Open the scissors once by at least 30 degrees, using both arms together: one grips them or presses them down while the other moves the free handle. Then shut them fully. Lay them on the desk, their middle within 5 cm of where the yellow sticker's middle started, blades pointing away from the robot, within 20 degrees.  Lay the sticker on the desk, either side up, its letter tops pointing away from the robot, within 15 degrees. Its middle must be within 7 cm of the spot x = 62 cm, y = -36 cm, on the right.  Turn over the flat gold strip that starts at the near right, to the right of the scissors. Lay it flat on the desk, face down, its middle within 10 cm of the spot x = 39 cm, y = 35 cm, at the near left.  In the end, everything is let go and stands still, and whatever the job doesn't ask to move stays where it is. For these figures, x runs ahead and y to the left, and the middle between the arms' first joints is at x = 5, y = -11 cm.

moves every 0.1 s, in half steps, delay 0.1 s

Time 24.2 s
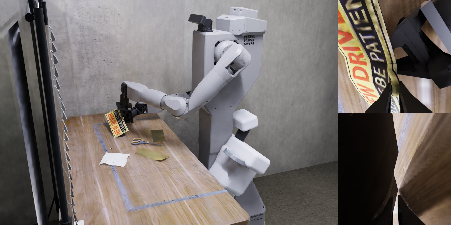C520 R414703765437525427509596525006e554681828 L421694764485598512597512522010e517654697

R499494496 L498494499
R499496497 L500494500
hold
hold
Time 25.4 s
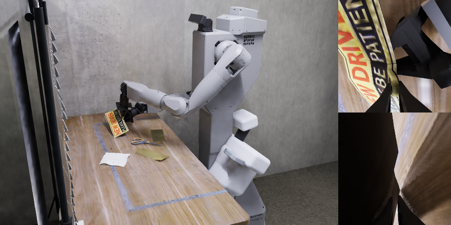C520 R413702764437524426508597525006e554681828 L420693764485598512597512522010e517654697

R548490557 L504506501501498503500
R554502562e551474567 L502510501502494505500
R553502561505502498500e550470569 L504514499502492507500
R547496564506504500500 L505514498500492506500
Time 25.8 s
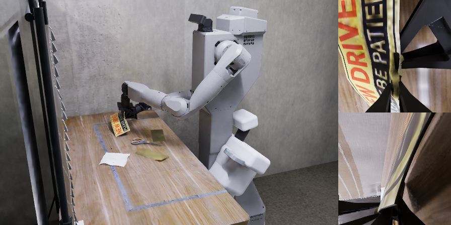C520 R421697774436522426507597522006e562678835 L423694766486598514597511523010e519656697

R539488563504510506508 L510524497501494504500
R538486560504514508508 L512532496499494504500
R539490556504514506512 L517548495
R542496555504516506508 L515558495495496502500
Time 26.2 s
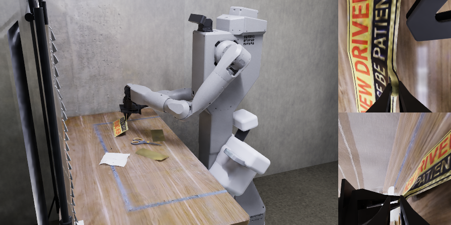C520 R426690786429517432502598522014e572675842 L426699767485598515596511526009e523659698

R539494556504516506511 L510564495494498500500e529522527
R537490558504516506508 L505566493494498498500e524518534
R526502535506510502505 L499542496
R525506530504508501509 L499510504
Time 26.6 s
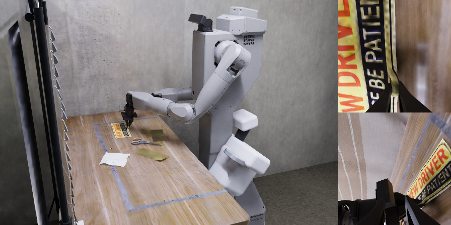C520 R431685797420512441498597522025e582672842 L429712764486598511596510527009e528663701

R525500532503508503508 L490492503
R525498538503510503505 L492494499
R518510526505506498500 L494496498
R517512517503504497508 L496496499e506504513
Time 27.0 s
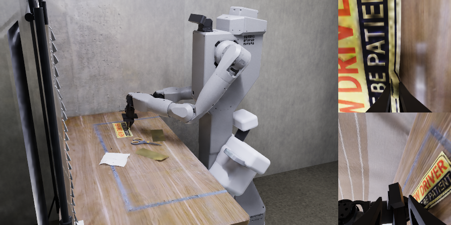C520 R434682803416508446495597522032e587671842 L429714765487598511596510527009e529664702

R516506516504504499508 L496498499e507504515
R517508519504506499505
R516510521503506499500 L505504504
R516510516
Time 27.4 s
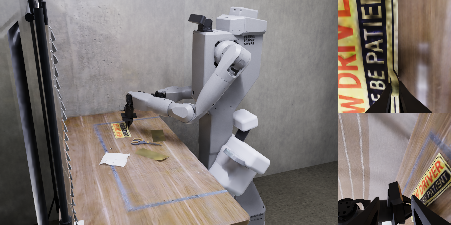C520 R436680805415506448494597523039e590670841 L428712765484598510596512527009e529664703

R514510515503504497500
R512510515504504499500
R512510515
R511516510 L500500500498500499534
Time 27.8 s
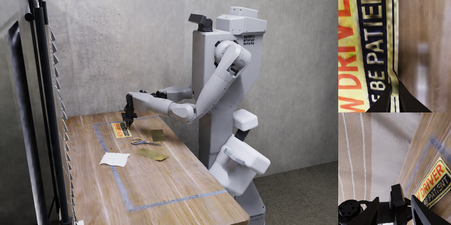C520 R437679808413505451492597523039e592670840 L428713765485598511596512527009e529664704

R508516507 L500500500498500499534
R508516503 L498498499499500502522e506502508
R508516503 L498500499499500502505e506504508
R508514503 L504502501
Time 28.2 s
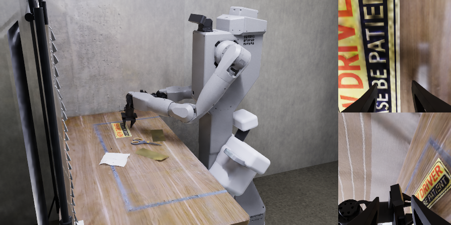C520 R437679809413505451492597523039e593669841 L428712765484598510595512527041e529664704

R506512502
R504508501
R502504501
hold
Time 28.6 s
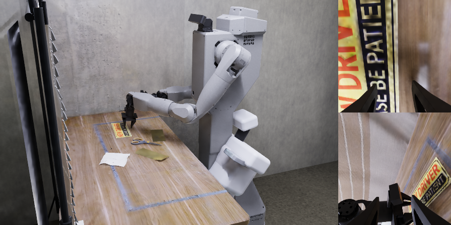C520 R438680809413506451493597524039e593669841 L428713765485598510596512527042e530664704

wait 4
L506464500497514501500
L513430498495528502500
L516438497494538504500
L507464486494538504500
L524494485494538500500
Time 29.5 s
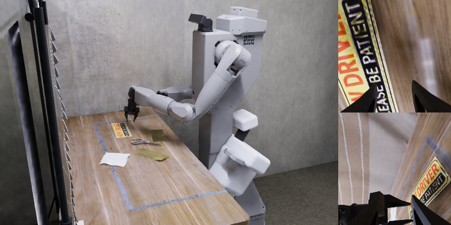C520 R438680809413506451493597524039e593669841 L432702768486598512599514506042e528663699

L542508489494538498500e495494443
L545508493494538498500e492492438
L533500486494538500500
L521492482494536504500
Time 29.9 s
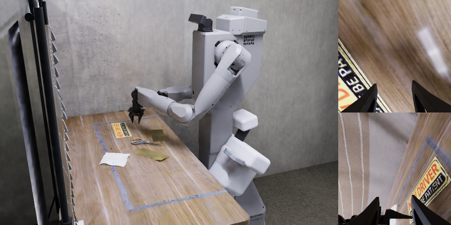C520 R438680809413506451493597524039e593669841 L442705767492599511597511477042e527663690

L533496491496538501500e486482449
L544502496494540498500e483478447
L536500489494540500500
L524494485495538502500
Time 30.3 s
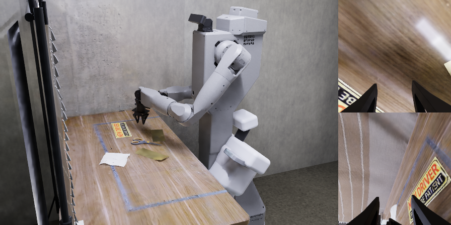C520 R438680809413506451493597524039e593669841 L450705767495599510586509450042e525660681

L533498491496538501500
L543502494494538498500e482474455
L541502493494538498500e476466453
L528494487495538502500
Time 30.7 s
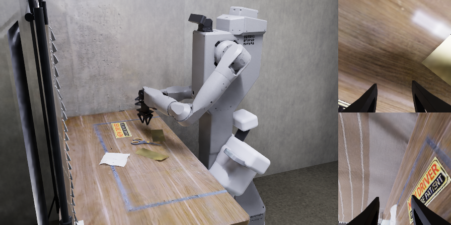C520 R438680809413506451493597524039e593669841 L460706766499600507569505428042e524658675

L519488488496538505500
L532498494496538501500
L541504498496540499500e475464468
L537502496496536499500e470458466
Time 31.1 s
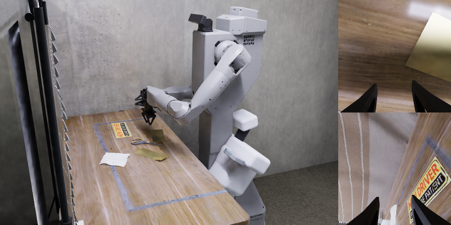C520 R438680809413506451493597524039e593669841 L466705765499600504547504412042e521654669

L520492490495530502500
L503486491498522506500
L506496496499514502500
L511502498498512499500e482476490
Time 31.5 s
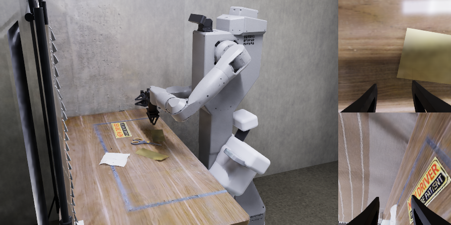C520 R438680809413506451493597524039e593669841 L472705764500600501528501404042e518648665

L513502498498512499500e481474489
L508496496497514501500
L502490501499514502500
L509498499500514500500
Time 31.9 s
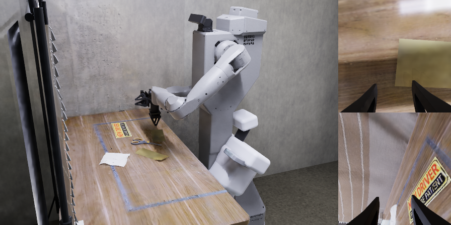C520 R438680809413506451493597524039e593669841 L475706764501600500520499402042e516646664

L513502500500512500500
L504500499
hold
L494498498
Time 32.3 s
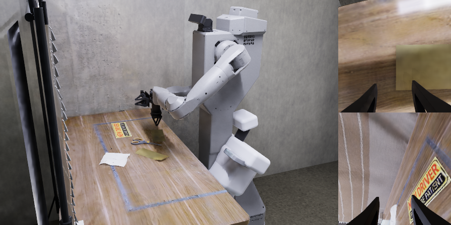C520 R438680809413506451493597524039e593669841 L477706764501600499513499401042e516645663

L496500499
hold
hold
hold
hold
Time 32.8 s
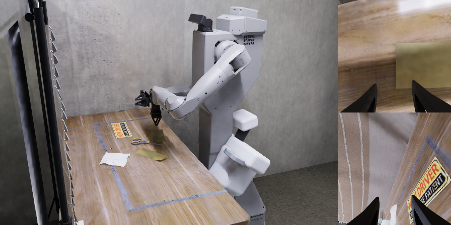C520 R438680809413506451493597524039e593669841 L476706764500600499513499401042e516645663

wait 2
L503510492500498500500
L504522489
L505530485498496499500
L505530487
L506526496
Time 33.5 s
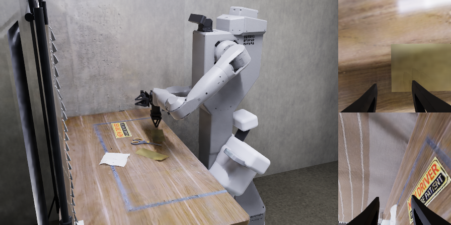C520 R438680809413506451493597524039e593669841 L477709762500600499514499401042e517645662

L503524497
L503524499e520522505
L504526501e521526507
L508526503
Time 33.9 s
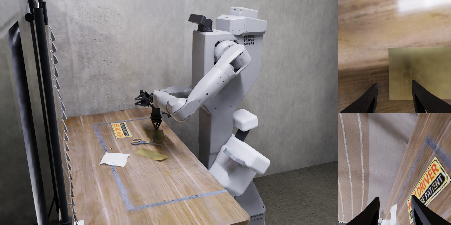C520 R438680809413506451494597524039e593669841 L476713762499600499515500401042e518647662

L508522501
L504514501
L502512501
L502512501500498500460
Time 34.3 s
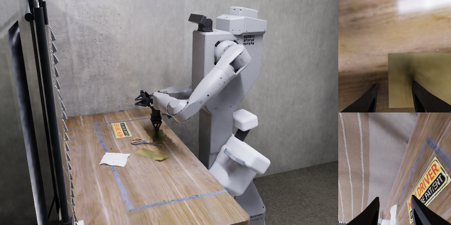C520 R438680809413506451494597524039e593669841 L477715761500600499515499401042e520649663

L502512501500498500460
L504512506503500499473
L508514496499500497492
L508514496499500497493
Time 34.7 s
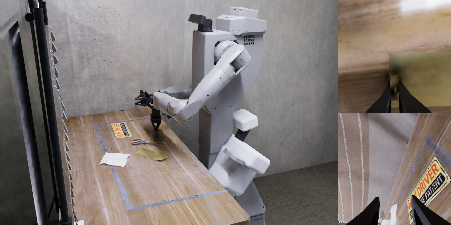C520 R438680809413506451494597524039e593669841 L476715762499600501515501401009e520649663

L508512496499500497493
L508512496
L508510496
L508510496
L508510496
L500500500500500500493
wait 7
L503458484
L506412472
L503384463
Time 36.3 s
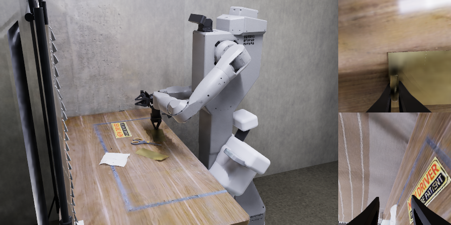C520 R438680809413506451494597524039e593669841 L478712761501600500515500401009e520648661

L488376462
L489384454e468422440
L496394446503498503493e472410431
L489396430507496505493e488408413
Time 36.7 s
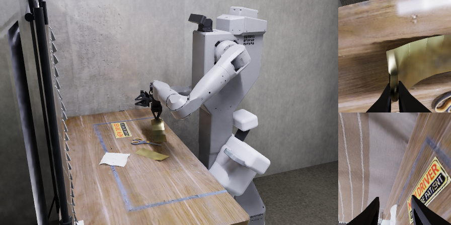C520 R438680809413506451494597524039e593669841 L479691753502600501515501401009e517639651

L479396421511492506493
L480408412513490507493
L488420409513492505493e537426401
L500434404514494503493e549422398
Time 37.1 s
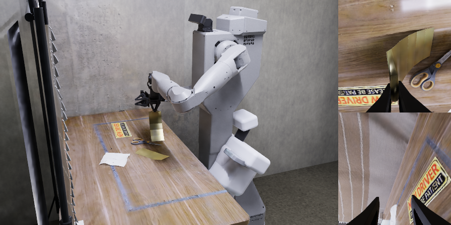C520 R438680809413506451494597524039e593669841 L476673738499600509520509402009e520626634

L496430399511492506493
L498438404510492508493
L512460413511492504493e574460422
L516476431509494503493
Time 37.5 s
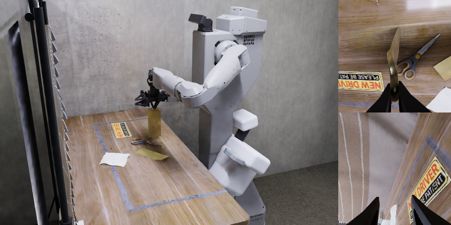C520 R438680809413506451494597524039e593669841 L476662721496599517524517404009e531616617

L517482434508496503493
L520484433507496505493
L520486437508496503493
L524492432508494503493
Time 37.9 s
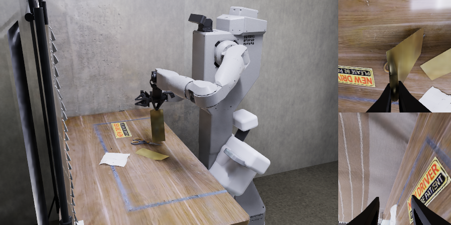C520 R438680809413506451494597524039e593669841 L480660708494597522526523406009e545611606

L527494431508494503493
L527496429508494503493
L527494431508496503493
L527494431507496505493
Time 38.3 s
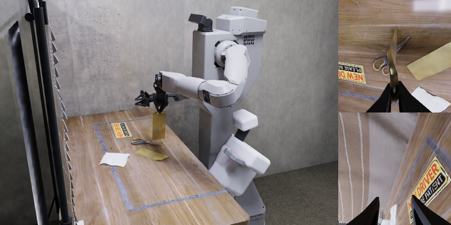C520 R438680809413506451494597524039e593669841 L485660694492596527529529409009e561608598

L524494432507494505493e592488475
L525496430507494505493e590488479
L529502432508496503493
L532502433506496500493
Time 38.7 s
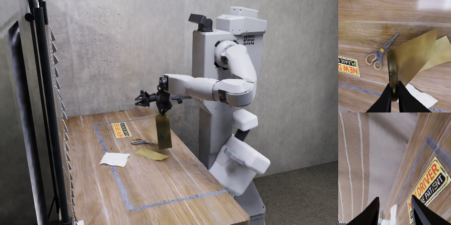C520 R438680809413506451494597524039e593669841 L489659681488594533531535412009e579605593

L527496431508494503493
L523492430507494505493
L525494430505494504493
L527498431505494504493
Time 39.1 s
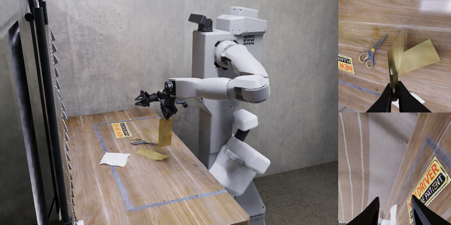C520 R438680809413506451494597524039e593669841 L494659670486592537533540414009e593600591

L527498429507494505493
L527500431506496502493
L530504432505494504493
L531506437506494506493
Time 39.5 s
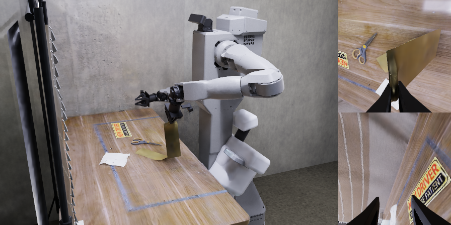C520 R438680809413506451494597524039e593669841 L500660655483589542535545418009e609593591

L534508440507494505493
L538512441507492505493
L537516439506490508493
L540516442506492508493
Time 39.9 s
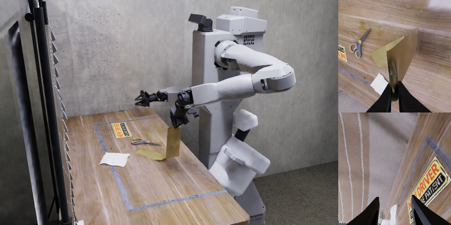C520 R438680809413506451494597524039e593669841 L506662644476586546536552422009e621587593

L542518443506492508493
L541520444505490510493
L540520446503490510493
L541520444505490510493e535456515
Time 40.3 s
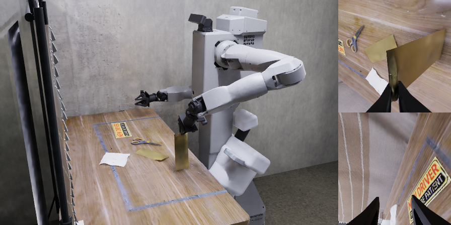C520 R438680809413506451494597524039e593669841 L515667633468582548537558427009e632581596

L538520446507490511493e528456512
L543528445509492512493e523458512
L556544437510492508493e519466511
L558550432507492505493
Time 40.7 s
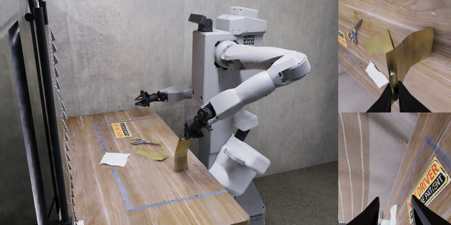C520 R438680809413506451494597524039e593669841 L521670624460576551535564432009e637576599

L542540443505492504493
L527536454505496504493
L519536458505498504493
L519542458504498501493
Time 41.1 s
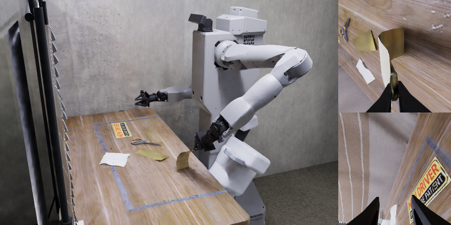C520 R438680809413506451494597524039e593669841 L531679612456573552538568437009e639573600

L522548461504498499493
L517548464506498500493
L513548464
L511552468504500501493
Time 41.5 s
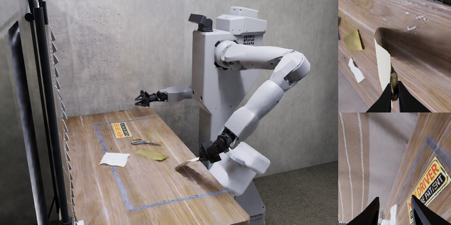C520 R438680809413506451494597524039e593669841 L537689603456572554540569440009e636576598

L510554472
L509554475502500501493
L502532488
L496526494
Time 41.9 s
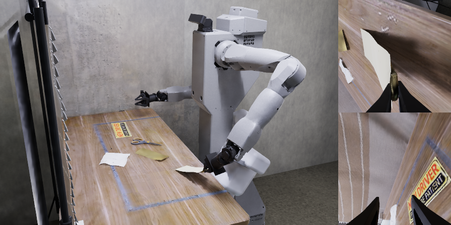C520 R438680809413506451494597524039e593669841 L540699596456572554540570441009e633581597

L494526494501502503493
L496528494502504501493
L496524499
L494518500
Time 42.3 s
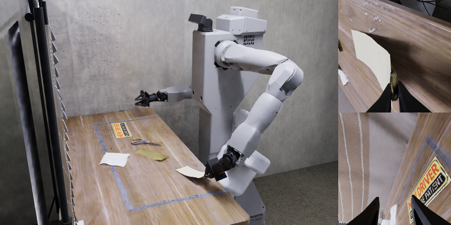C520 R438680809413506451494597524039e593669841 L542705594457572555540570441009e630585596

L494514500
L494512500
L493510502
L492510499
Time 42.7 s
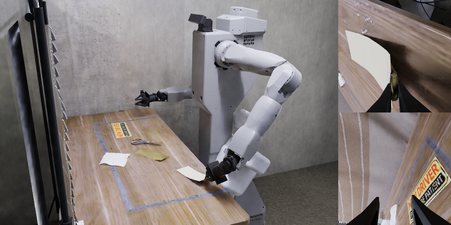C520 R438680809413506451494597524039e593669841 L543709593458572556540570441009e629587595

L493510502502502501493
L492506504502502501523
L490500505501502503523
L489498507501502503517
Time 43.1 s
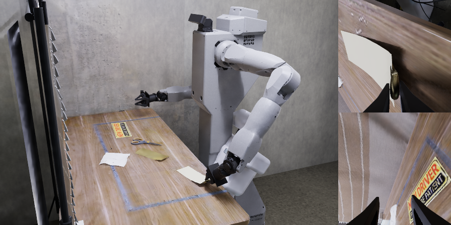C520 R438680809413506451494597524039e593669841 L543710592458571556540570441020e628589595

L492498506
L492498506
L492496506
L492496506
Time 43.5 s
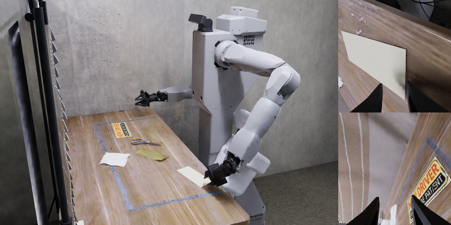C520 R438680809413506451494597524039e593669841 L543711592458571556540570441029e628589595

L495498502
hold
hold
hold
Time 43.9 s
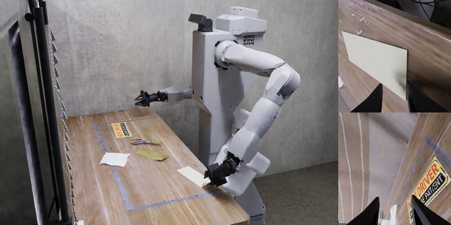C520 R438680809413506451494597524039e593669841 L542711593458571556540570441029e627589595

hold
hold
hold
hold
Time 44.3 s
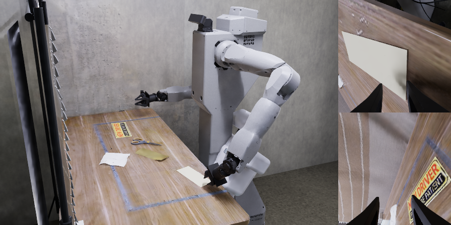C520 R438680809413506451494597524039e593669841 L542711593458571556540570441029e627589595

hold
hold
hold
hold
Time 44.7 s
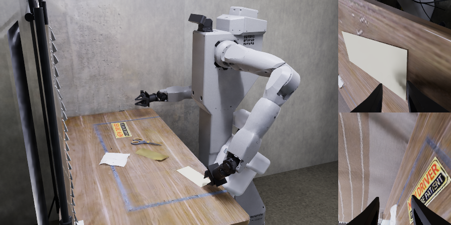C520 R438680809413506451494597524039e593669841 L542711593458571556540570441029e627589595

hold
hold
hold
hold
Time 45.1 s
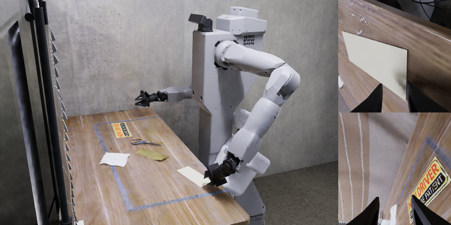C520 R438680809413506451494597524039e593669841 L542711593458571556540570441029e627589595

hold
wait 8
L504470495
L507442487
L510428484
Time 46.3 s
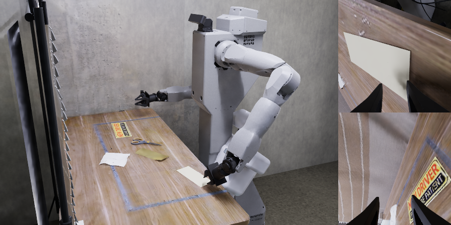C520 R438680809413506451494597524039e593669841 L542708594458570558539571441029e628588595

L500444489498486489500
L488466509499474478500
L472476537504470478500
L466486549504472478500
